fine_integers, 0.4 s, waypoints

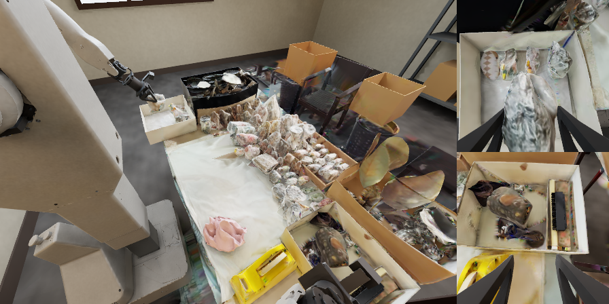R 554 -554 192, 66 4 -75, 7 -100 0, 49. L 285 493 202, 59 -4 -80, -5 -100 1, 59. Camera 298 -517 721, 28 64 -72, 92 -40 0
55387,-55444,19198,-29140,-990,-11051,4862,28523,49269,20245,29610,-717,9753,5915

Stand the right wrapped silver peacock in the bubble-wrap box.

55414,-55454,19200,-29142,-991,-11054,4920,28290,54605,19255,29771,-355,9622,4895
